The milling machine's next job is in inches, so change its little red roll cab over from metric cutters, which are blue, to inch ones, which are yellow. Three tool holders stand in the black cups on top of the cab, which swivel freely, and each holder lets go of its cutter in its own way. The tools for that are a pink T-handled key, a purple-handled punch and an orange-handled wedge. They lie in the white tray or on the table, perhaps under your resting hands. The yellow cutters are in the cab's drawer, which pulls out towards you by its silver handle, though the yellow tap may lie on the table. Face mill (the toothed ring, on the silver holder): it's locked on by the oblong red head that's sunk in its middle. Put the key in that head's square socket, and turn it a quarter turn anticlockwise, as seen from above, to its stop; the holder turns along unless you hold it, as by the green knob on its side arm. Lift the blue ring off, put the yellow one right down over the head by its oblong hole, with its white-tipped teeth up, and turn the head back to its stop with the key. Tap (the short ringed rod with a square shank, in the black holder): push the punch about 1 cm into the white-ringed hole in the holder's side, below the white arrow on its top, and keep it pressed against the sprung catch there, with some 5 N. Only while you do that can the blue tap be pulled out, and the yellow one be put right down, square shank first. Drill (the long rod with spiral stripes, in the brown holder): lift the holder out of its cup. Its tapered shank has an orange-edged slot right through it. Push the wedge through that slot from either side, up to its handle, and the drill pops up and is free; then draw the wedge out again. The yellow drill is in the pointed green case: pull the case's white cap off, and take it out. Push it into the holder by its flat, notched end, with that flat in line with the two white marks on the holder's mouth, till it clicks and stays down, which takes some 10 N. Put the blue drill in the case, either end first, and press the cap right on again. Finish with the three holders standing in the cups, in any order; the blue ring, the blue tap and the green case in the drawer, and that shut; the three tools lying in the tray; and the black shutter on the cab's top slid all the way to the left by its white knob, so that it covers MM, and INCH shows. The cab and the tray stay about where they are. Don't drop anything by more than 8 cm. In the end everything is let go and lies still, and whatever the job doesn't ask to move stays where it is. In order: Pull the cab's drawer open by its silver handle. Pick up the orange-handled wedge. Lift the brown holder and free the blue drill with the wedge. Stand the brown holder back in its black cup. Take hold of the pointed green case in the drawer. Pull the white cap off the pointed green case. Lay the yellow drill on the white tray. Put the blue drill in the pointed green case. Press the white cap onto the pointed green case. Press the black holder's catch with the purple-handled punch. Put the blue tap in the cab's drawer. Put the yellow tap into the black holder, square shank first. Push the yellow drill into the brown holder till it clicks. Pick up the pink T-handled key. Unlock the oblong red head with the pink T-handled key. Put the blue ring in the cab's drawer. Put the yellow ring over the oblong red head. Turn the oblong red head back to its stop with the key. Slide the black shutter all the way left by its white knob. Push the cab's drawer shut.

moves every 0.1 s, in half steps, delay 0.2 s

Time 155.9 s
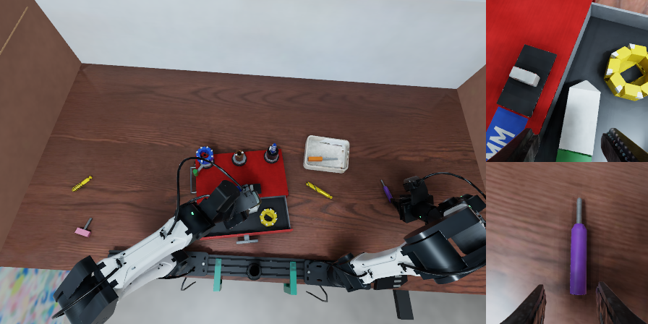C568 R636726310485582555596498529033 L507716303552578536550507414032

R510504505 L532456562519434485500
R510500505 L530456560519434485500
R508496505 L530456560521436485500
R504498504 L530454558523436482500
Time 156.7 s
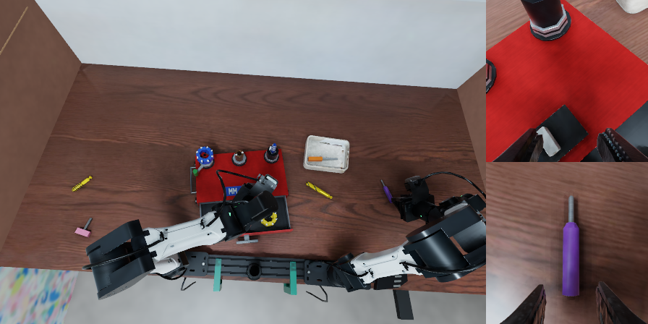C568 R637727310485582555596499527033 L519712316528566569587513453032

L529452550527440480500
L529452550527440480500
L531450548529442478500
L533448548531442478500
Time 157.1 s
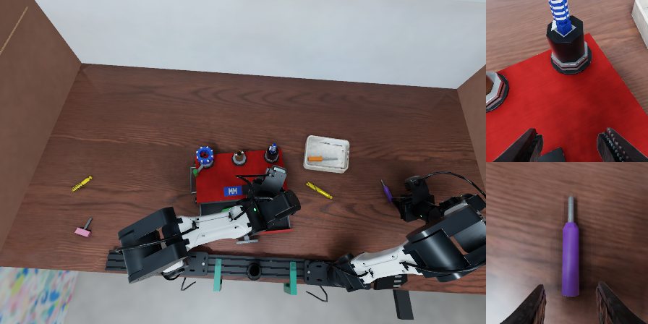C568 R638727310486582555596499527033 L525709323510559580597512479032

L533448546530442476500
L533450548532442476500
L533450550534442472500
L531452550536442472500
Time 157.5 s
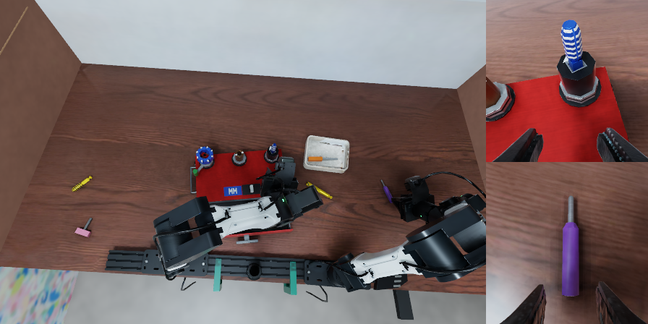C568 R638727310486582555596499527033 L530706329489551585599511506032

L523458539532458472500
L520462537532460470500
L510464535531456478500
L512470533529464478500
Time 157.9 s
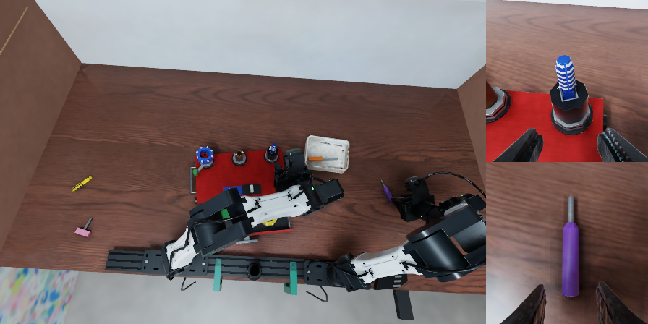C568 R638727310486582555596499527033 L534702334473545585596505528032

L504486534529474478500
L492486531521480485500
L488484531518484493500
L490490529516486497500
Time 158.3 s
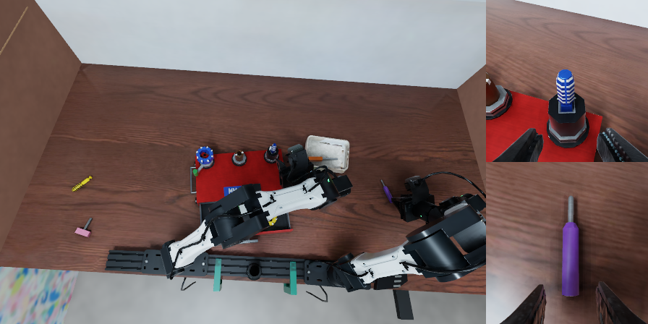C568 R638727310486582555596499527033 L535702337462541583591498542032

L493490522514490499500
L495492520512494499500
L493494520510498501500
L489496521508500505500
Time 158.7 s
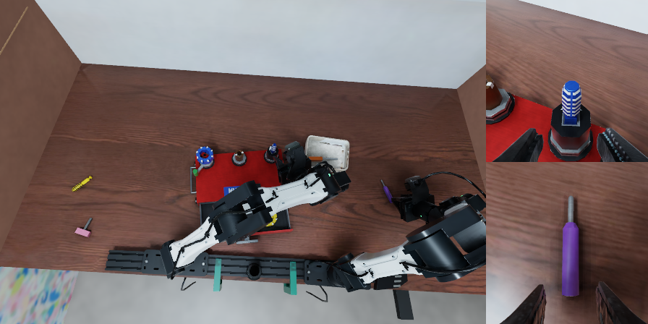C568 R638727310486582555596499527033 L533703339458539582588496547032

L487496517507500508500
L487490511505500510500
L491486509507500508500
L491484509506500506500
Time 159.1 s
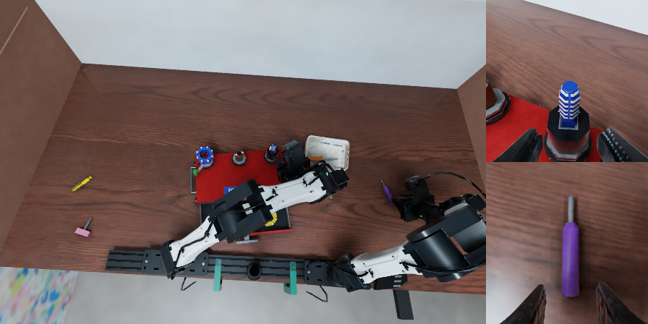C568 R638727310486582555596499527033 L533704341458539582588496547032

L491484509506500506500
L491484509506500506500
L493484509506500504500
L496486504
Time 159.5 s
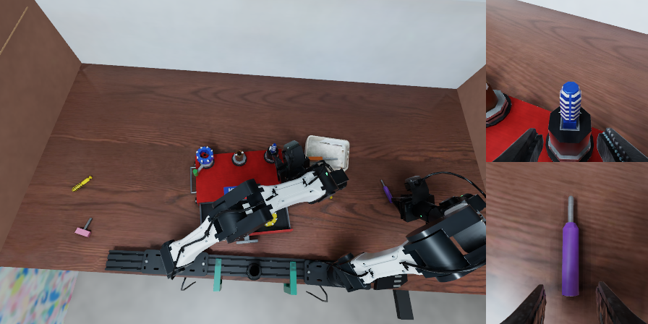C568 R638727310486582555596499527033 L532704341458538582588497547032

L498488502
L500490500
L500492500
L500494500
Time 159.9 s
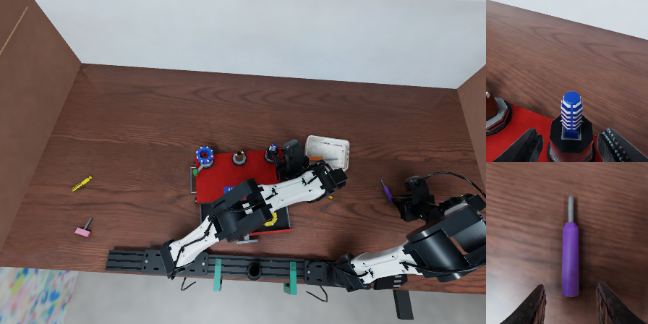C568 R638727310486582555596499527033 L532703342457536583588498547032

L500494500
L500494500
L500496500
hold
hold
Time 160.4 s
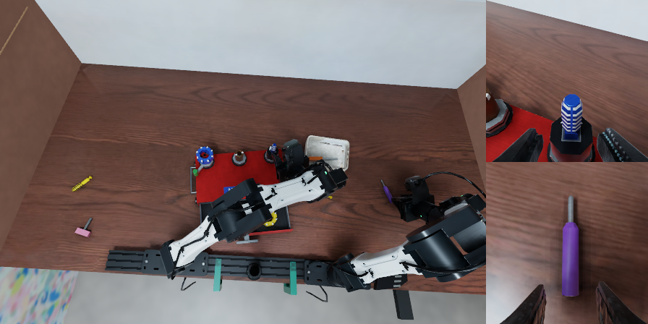C568 R638727310486582555596499527033 L532702342458536583589497546032

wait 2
R494508504 L496506504500498502500
R489516509498496500500 L491510511498498504500
R486528505 L487516521
R484540501496500504500 L484522527496500506500
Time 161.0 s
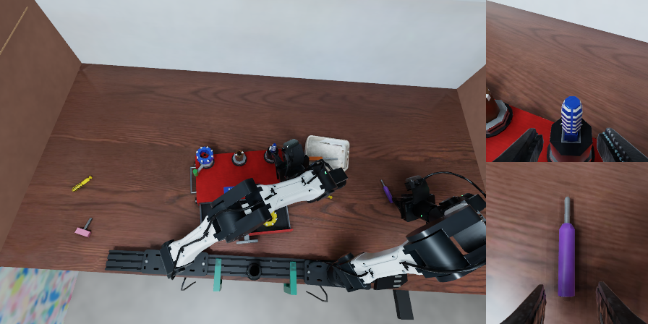C568 R639727311487582556596496527033 L531702342457536583588497547032

R486542495496504504500 L484518527497502508500
R479544491495504508500 L486512525497502508500
R477536489495504510500 L493504516496504506500
R479528491495502508500 L499500510498504506500
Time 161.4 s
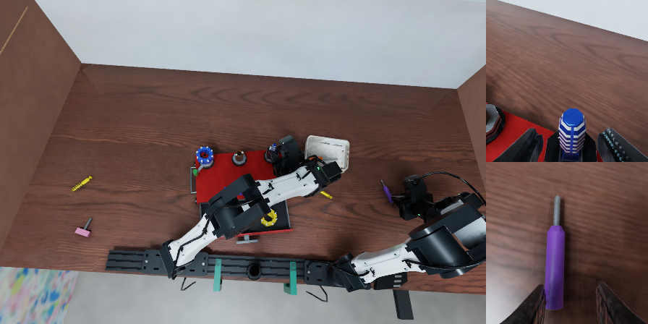C568 R640732312489582557596494528033 L529706347457536583588496548032

R479520491496502506500 L500498504498504504500
R479518491496502506500
R477518489495502508500
R477518489495502508500
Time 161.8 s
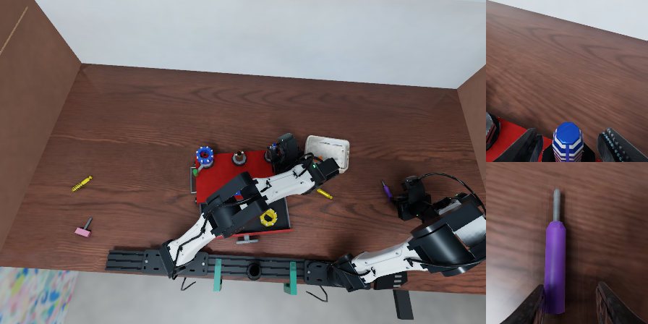C568 R640733313489582557596494528033 L529706349458536583589498546032

R477518489495502508500
R481514491495502508500
R490506497498502504468 L500500500500500500468
R496500498500502502468 L500500500500500500468
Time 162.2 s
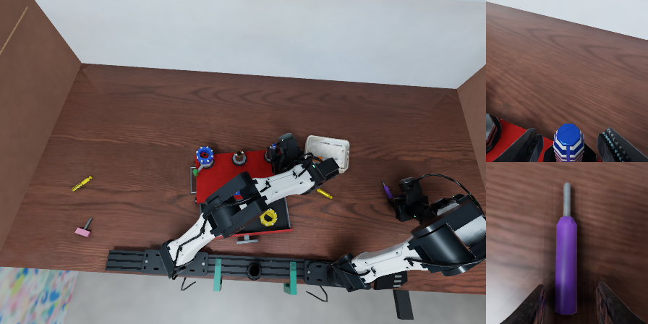C568 R638735311487582555596497528033 L529706349458536583589499546032

R496500500500500502489 L500500500500498500486
R496500500500500500488 L500500500500500500486
R498500500500500500488 L502500500500500498486
R504490502502500498490 L500504498
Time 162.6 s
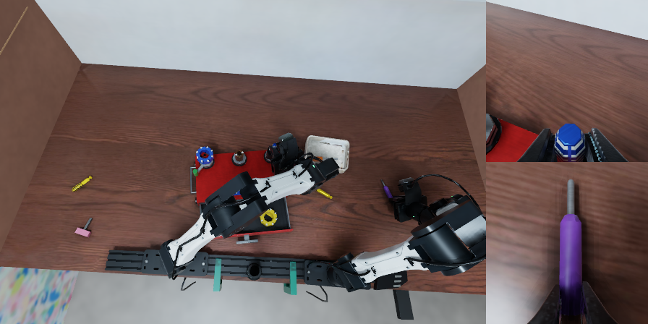C568 R638735311487582555596498527013 L529706349457536583589499546015

R510482505502500496490 L498506496496500498490
R517458509503500492490 L493512492492504499490
R523436513507500488490 L489516489490510499490
R523408519509496485490 L491518489490524503490
R526384524513494483490 L493520490489534509490
R528406524513494483490 L493520490485530517490
R506418532515486485490 L500520494483534521490
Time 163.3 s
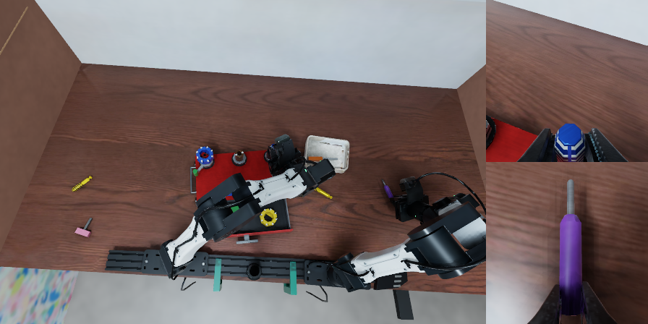C568 R636728311485583554596499527013 L528706348467535588592489539015

R480426537515476491490 L506522498487540519490
R457436547513464491490 L504520498489544519490
R452446557515458489490 L508520497489544521490
R459458551515464491490 L508520497489538521490
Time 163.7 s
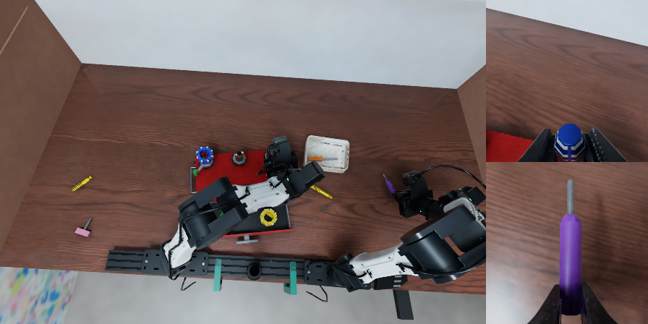C568 R632722314481582553594500535013 L528706349482535592597489523015

R457464549514462493490 L510518497489538521490
R451466551514460493490 L510516497493540516490
R461470549514464493490 L510516497493536514490
R455472547514464495490 L510516497493538512490
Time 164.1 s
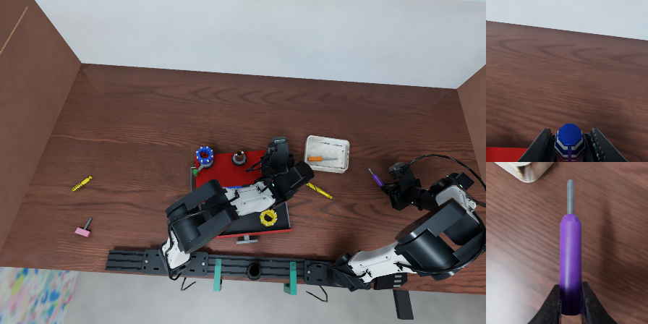C568 R621720320470582549585499553013 L529706349497535594600493506015

R449472549512462495490 L512514499495540510490
R457474547512466497490 L510514497497534510490
R455474549512464497490 L512514497497536510490
R449474551512462497490 L512512497499538508490
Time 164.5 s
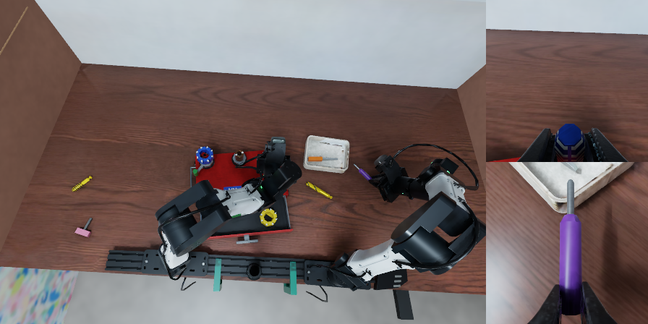C568 R611719326462582543573498568013 L529706349511535593599494490015

R457474547512466497490 L510512497497534508490
R455478547510462495490 L512512497497536508490
R451482547507458491490 L512510497498542506490
R440482556509454491490 L512510495500544506490
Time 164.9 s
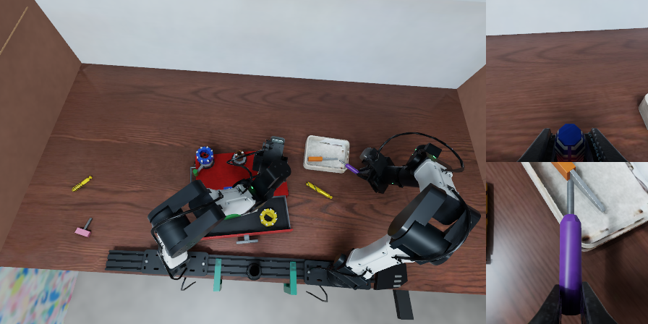C568 R602718331455582536560499580013 L530706350525535590597495475015

R438480556509454491490 L512510495500546506490
R459480545510464493490 L512510495500538506490
R459482545510464495490 L512508495500538506490
R451482547510462495490 L512508495500540506490
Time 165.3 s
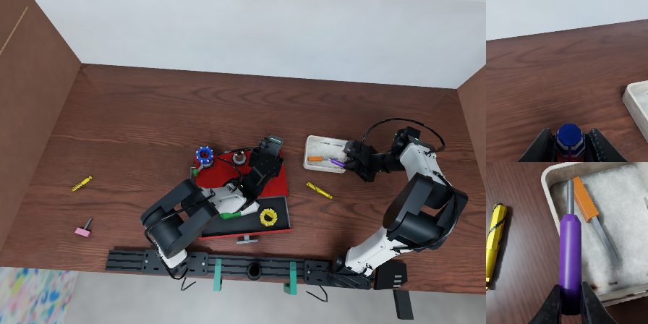C568 R590717338449582524540498592013 L530706350542534584590495457015

R459484543510466495490 L510508495500534504490
R455482545510464495490 L512508497500536504490
R451480547510462495490 L512510499500538504490
R459484545512468497490 L512510497502534504490
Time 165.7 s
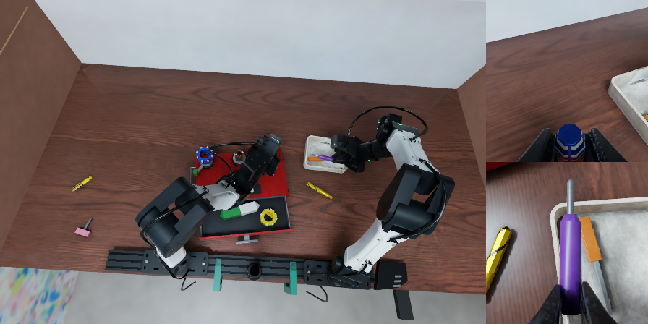C568 R581716342445582515523498597013 L531706350554535577583496444015

R451484543510464497490 L514512499502536504490
R445482546508462497490 L514514501500538504490
R457484543512466497490 L514514501500532504490
R454488533510470499490 L516512501502536502490
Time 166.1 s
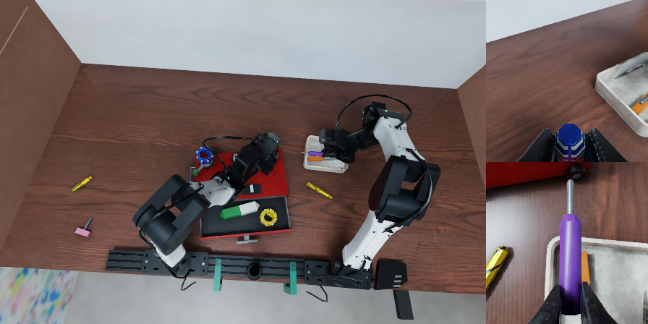C568 R572714348444583504505498600013 L531706350565535567573495432015

R458488525506474500490 L516512503502536502490
R466490524506478500490 L516510503502534502490
R465492514506484500490 L516510503502534502490
R470492508504490500490 L514508505502532502490
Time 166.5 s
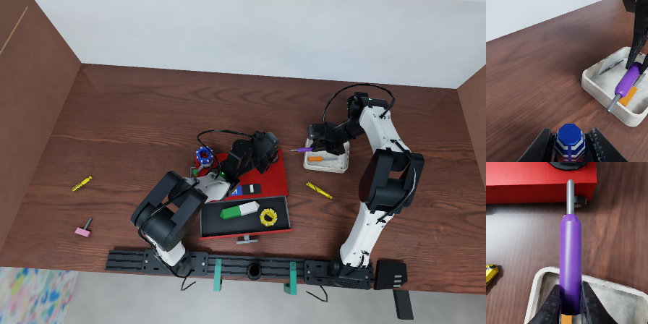C568 R563714351444583496491498600013 L531706350575534557562495422015

R476492508504494502490 L514508503502532502490
R480492507 L514508503502528502490
R485496509502502502490 L514506503504534500490
R486498507 L514506503504540500490
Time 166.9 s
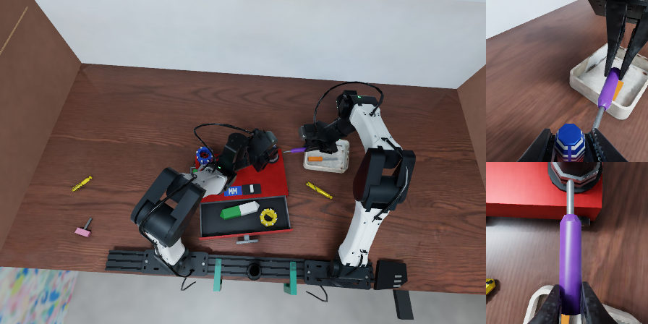C568 R558714350444583493486498599013 L531706349581535547552496415015

R490498507 L514504503504546500490
R494494504 L514504501506550498490
R496492506 L510504495506548498490
R498492506 L507504491508544497490
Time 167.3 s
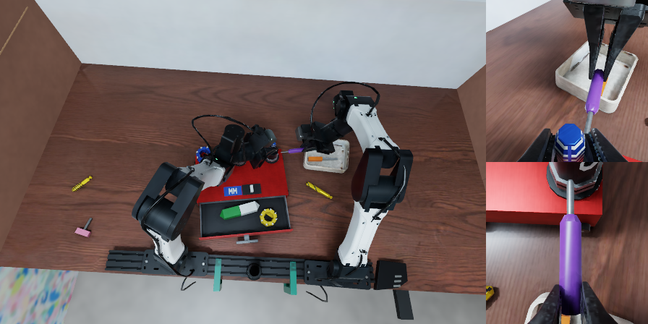C568 R557715350444583493487499599013 L532706349588535531536494407015

R498492506 L507504491510534499490
R498492506 L505506492510524499490
R498492506 L506506496506516498490
R498492504 L506506498502512496490
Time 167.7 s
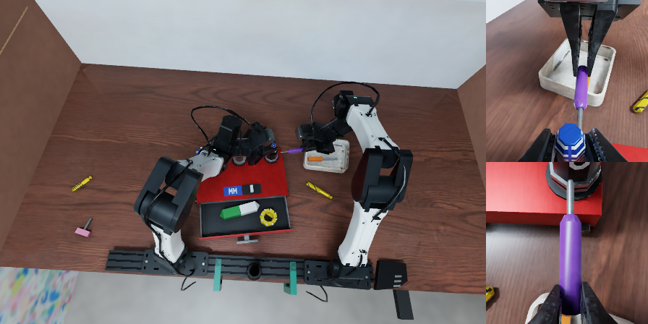C568 R557715351444583493487499599013 L532706348591535520522498402015

R498492504 L506506500500510496490
R498494504 L506506500500510496490
R498494504 L506506500498510496490
R500494504 L506508500498510496490
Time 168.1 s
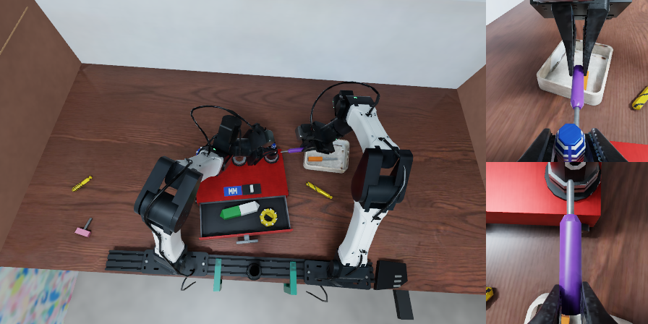C568 R557715351444582494488499599013 L532706348592535519521500402015

R500494502 L504506500498508498490
R500496502 L504506500
R500496502 L504504500
R500496502 L502504500
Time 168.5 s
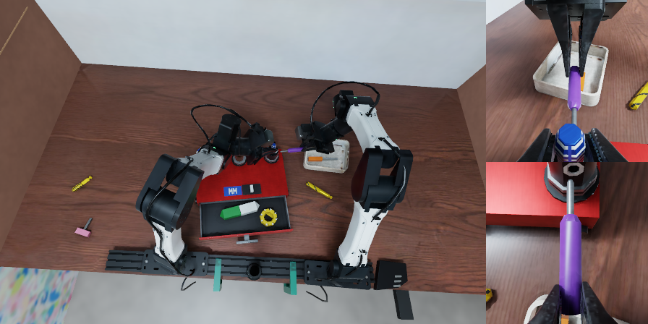C568 R556714351443582494488499599013 L532706348593534515517499401015

R500496502
R500496502
R502496502
R500496502
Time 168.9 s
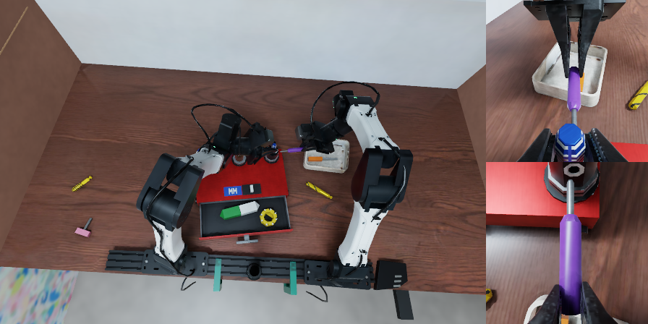C568 R556714351443582494488499599013 L532706348593534515516499401015

R500496502
R500496502
R500496502
R500496502
R500496506500498496490
R499496508500496494490
R492500505498494494490
R487512491492494495490
R491520487492494495490
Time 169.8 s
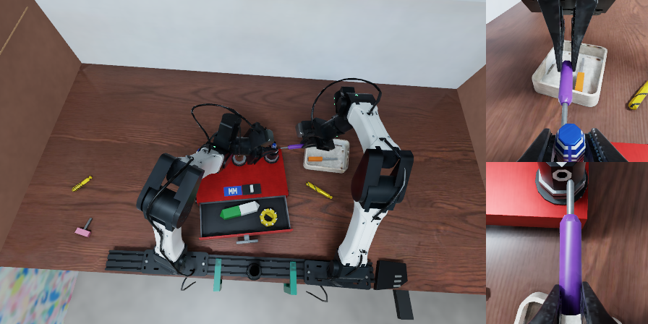C568 R556711353443582497487495599013 L532706348593534515516499401015

R493524488492496495490
R495524490494498494490
R495524492494498494490
R497524490492500495490
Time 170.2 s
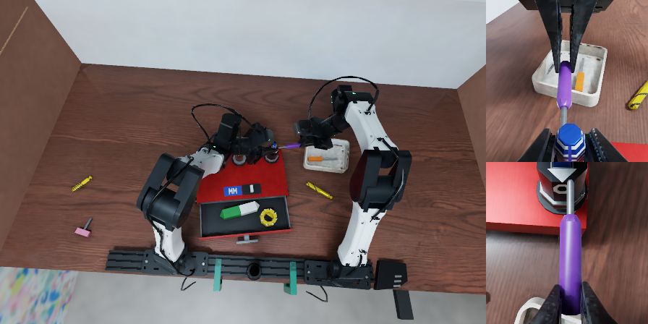C568 R554711353443582496485495599013 L532706348593534515516499401015

R499524490492500495490
R501524490492500495490
R501524490492498495490
R501524490494498494490
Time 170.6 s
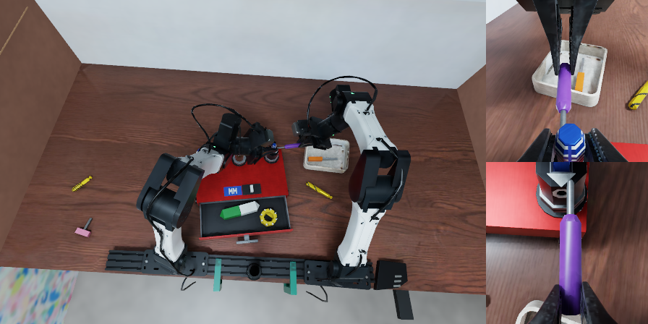C568 R553711353444582496486496599013 L532706348593534515516499401015

R501524490494498494490
R503524490494498494490
R503524490494498494490
R505522490494498494490
R505522490494498494490
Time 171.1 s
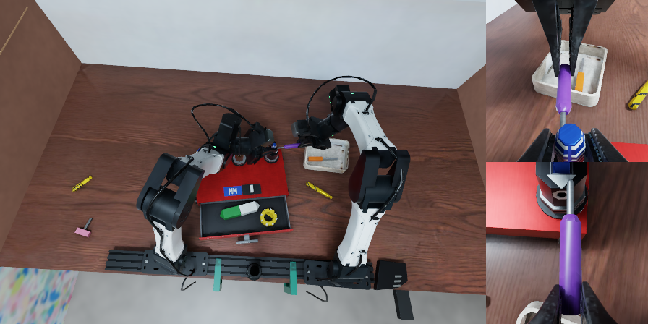C568 R553711353444582495486496599013 L532706348593534515516499401015

R503520492494498496490
R503520492494498496490
R504518494496498496490
R504516496
R504512496
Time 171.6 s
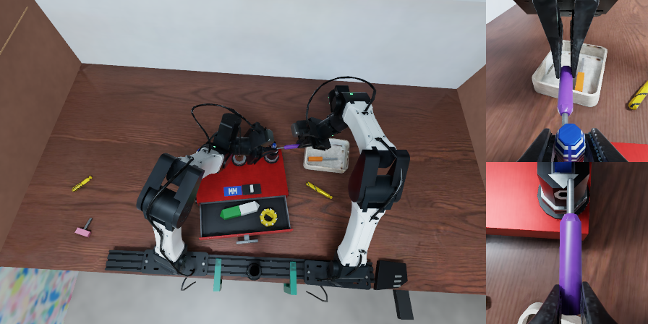C568 R553712352444582494486497599013 L532706348593534515516499401015

R504510498
R504506500
R504504500
R504502500
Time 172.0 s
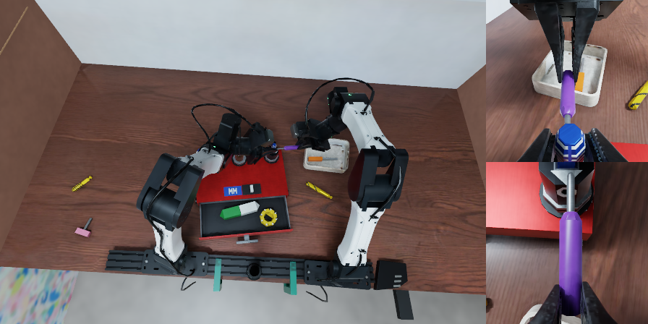C568 R553713352444583493485498599013 L532706348593534515516499401015

R504500500
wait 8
R516498501
R528498500
R532496500
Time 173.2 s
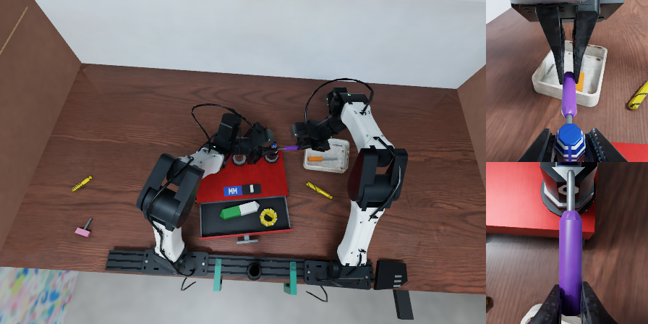C568 R553714352445583493485498599013 L532706348593534515516499401015

R534494500
R524490500504502494490
R500474502508502497490
R488470507510504497490
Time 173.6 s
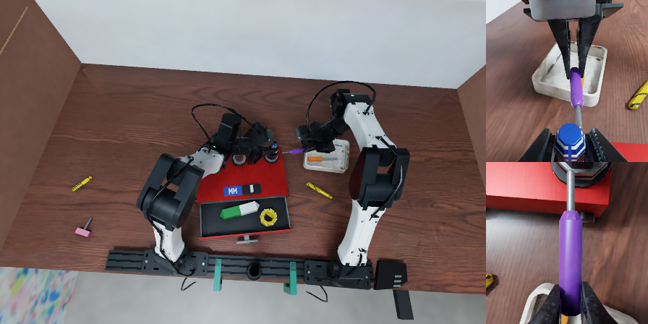C568 R560717350453588490482502598013 L532706348593534515516499401015

R485464515512504497490
R473456520514506501490
R463452522514506507490
R457448521513508513490
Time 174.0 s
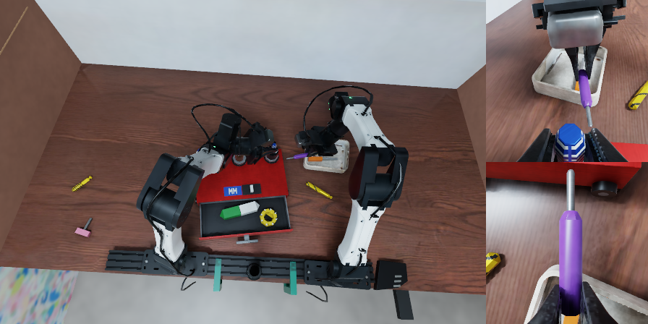C568 R562721349464592487479506598013 L532706348593534515516499401015

R455444521513510517490
R455444521513510519490
R457442521513510521490
R459442521513510521490
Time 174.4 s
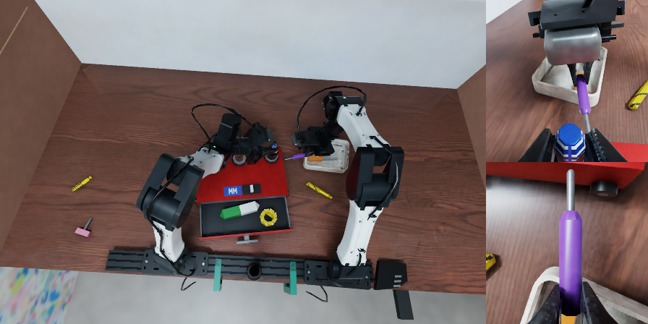C568 R561722349467593488479506598013 L532706348593534515516499401015

R463442520513510521490
R463440518511510521490
R465440516511510521490
R465440518513508521490
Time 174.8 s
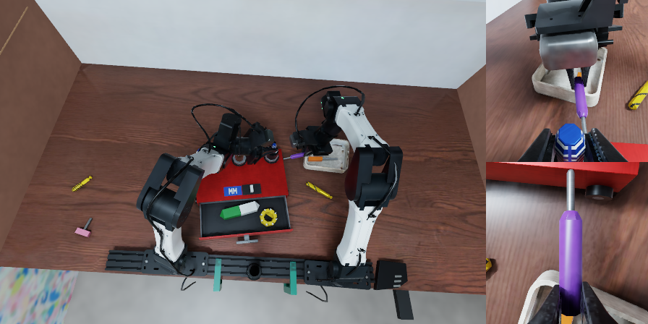C568 R560722350467594488480505598013 L532706348593534515516499401015

R465444518513508521490
R467454514509506521490
R473472510505504518490
R478486507501502514490
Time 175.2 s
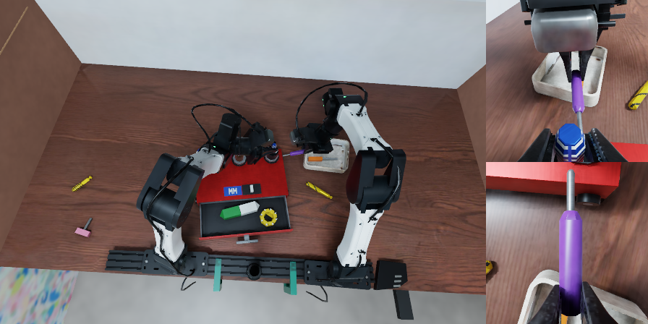C568 R558717351464593494483500599013 L532706348593534515516499401015

R486490507501500510490
R490494505502500506490
R496500500
R500504496
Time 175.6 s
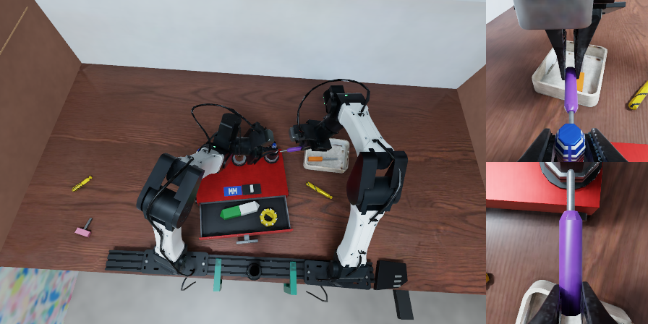C568 R556714352458591495484498599013 L532706348593534515516499401015

R502504496
R502504498
R502506498
R502504498
R502504496
R502504496
R502504496
R502504498
hold
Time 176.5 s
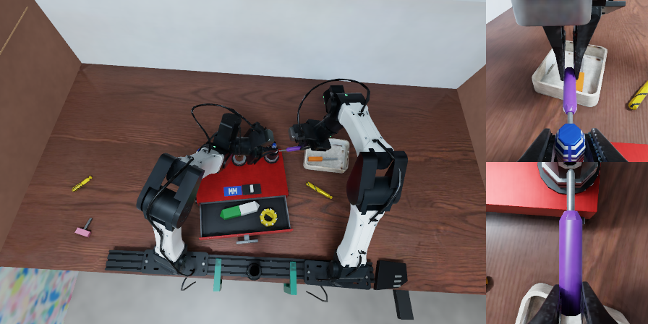C568 R555714352458591495484498599013 L532706348593534515516499401015

hold
R500502498
R498502498
R496502498498498500490
R494500500
R492500503
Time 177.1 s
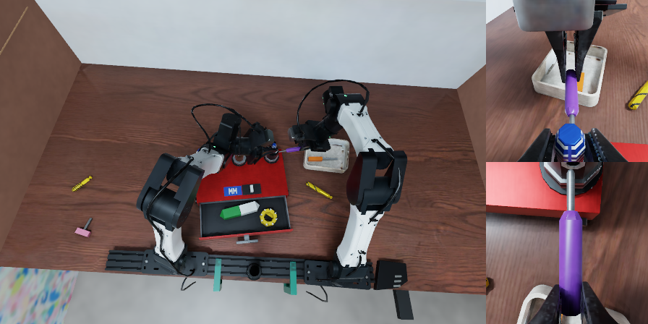C568 R555715352458590495484498599013 L532706348593534515516499401015

R490500505
R492500505
R492500505
R492500505
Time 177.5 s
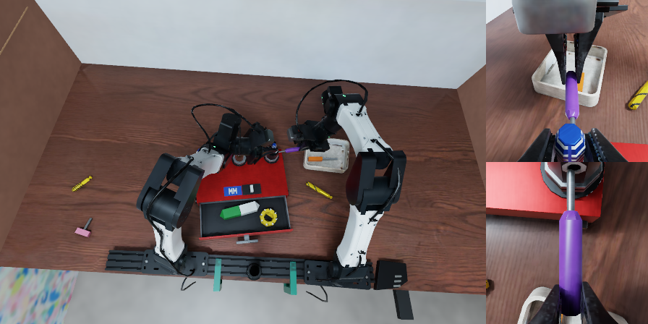C568 R554715351458591495483498599013 L532706348593534515516499401015

R492500503
R492500503
R494500504
R494500504
R494500504
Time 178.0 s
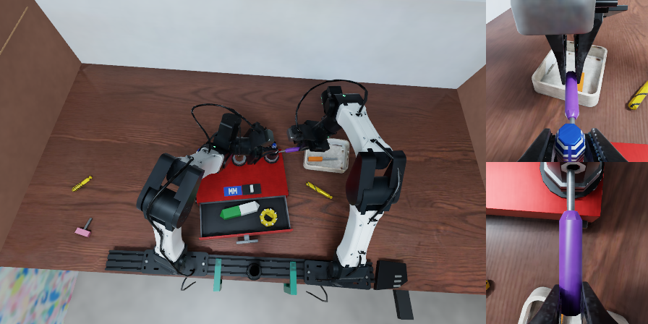C568 R554715352458591495484498599013 L532706348593534515516499401015

R496502502
R500504500
R500504500
R500504500
